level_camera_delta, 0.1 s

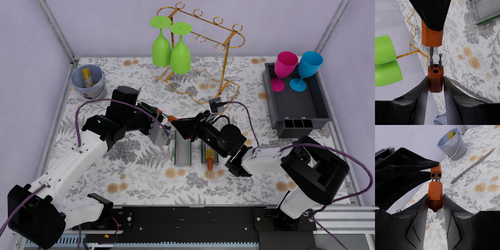R -39 741 445, -75 -10 66, 46 64 62, 20. L -115 745 482, 61 63 49, -33 76 -56, 20. Camera 945, -1 86 50, 100 1 0

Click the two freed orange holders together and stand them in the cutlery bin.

R500500500500500500480 L505495501502501499480
